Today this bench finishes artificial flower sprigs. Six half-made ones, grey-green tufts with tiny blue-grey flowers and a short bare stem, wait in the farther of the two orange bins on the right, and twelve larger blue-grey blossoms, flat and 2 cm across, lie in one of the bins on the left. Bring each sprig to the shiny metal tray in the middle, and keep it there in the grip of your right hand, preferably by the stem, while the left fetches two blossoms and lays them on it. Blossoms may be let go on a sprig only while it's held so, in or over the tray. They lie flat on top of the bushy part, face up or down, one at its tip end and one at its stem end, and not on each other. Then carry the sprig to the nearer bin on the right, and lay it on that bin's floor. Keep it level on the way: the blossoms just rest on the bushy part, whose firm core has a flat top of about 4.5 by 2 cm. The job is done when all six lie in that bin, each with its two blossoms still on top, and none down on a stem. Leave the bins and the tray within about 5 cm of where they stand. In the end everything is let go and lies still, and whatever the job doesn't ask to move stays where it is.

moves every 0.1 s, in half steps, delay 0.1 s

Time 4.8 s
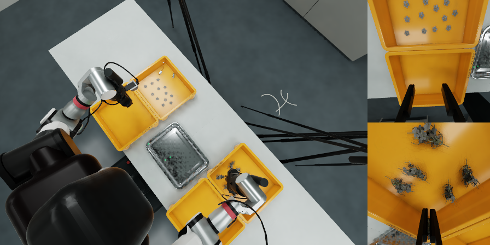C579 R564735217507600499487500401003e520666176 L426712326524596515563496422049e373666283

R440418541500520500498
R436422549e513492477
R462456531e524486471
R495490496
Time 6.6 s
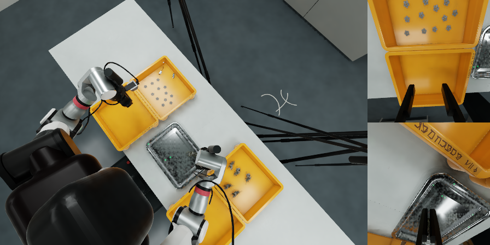C579 R519742249506600496465498406003e507672184 L426712326524596515563496422049e373666283

R430522544e472504524
R473508517e490502510
R496500505
R500498503
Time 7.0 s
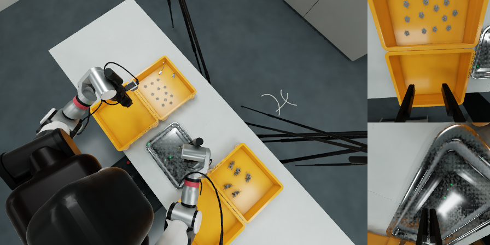C579 R510745254506600497465499406003e503673188 L426712326524596515563496422049e373666283

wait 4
L502502501e502500501
L505504504498494499500e504502501
L512508507498484496500e510504503
L520514511497478495500e516506506
L525520513495472493500e522508508
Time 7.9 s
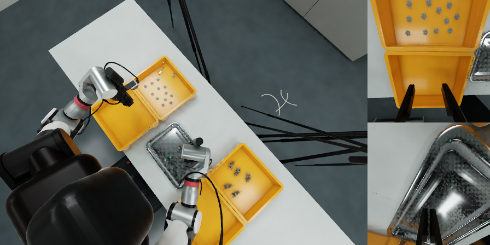C579 R510745254506600497465499406003e503673188 L428713327525596516570494429049e375667284

L530522517494466492500e526510509
L534524518491462492500e531510510
L540528520491458492500e534510512
L545532521491454492500e537510512
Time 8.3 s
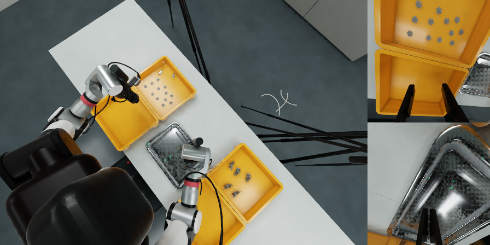C579 R510745254506600497465500406003e503673188 L434719331525595518587487452049e380669286

L547534518489452491500e539510512
L550534518488448493500e544510513
L551536516487446494500e548508514
L555536515485446493500e551506514
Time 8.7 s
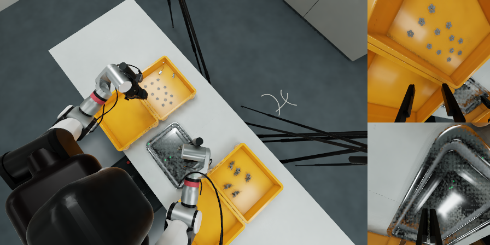C579 R510745254506600497465500406003e503673188 L444726335522596519597479491049e389670288

L558538512484444494500e553504515
L559536510484444497500e554502513
L559536507484446497500e554500513
L559534504486446499500e555498512
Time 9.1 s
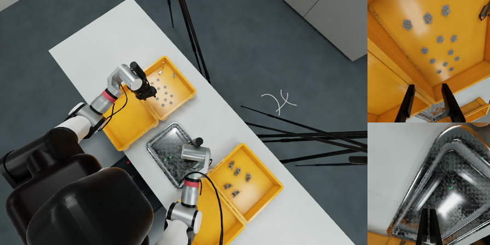C579 R510745254506600497465500406003e503673188 L455734337517597516591478534049e399671291

L557532500484446500500e554496511
L557530497484448500500e554494511
L552528496486450501500e552492509
L551526495486452504500e552490509
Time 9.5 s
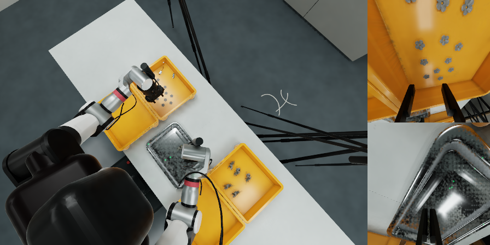C579 R510745255506600497465500406003e503673188 L466741337511599511570485570049e410670293

L548522493488456505500e550488508
L545518493489458504500e546488507
L540518492492462504500e540488505
L536516494492466504500e539488503
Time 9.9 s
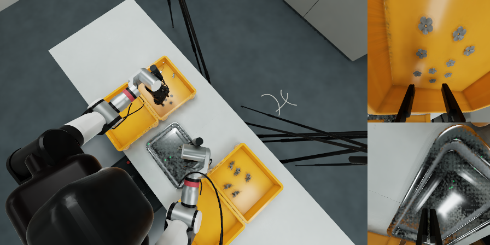C579 R510745255506600497465500406003e503673188 L474745336504600505544494590049e419667294

L532512493492470504500e536488504
L529510493495472503500e530488501
L524508494497476503500e523492501
L518506494497482503500e518492500
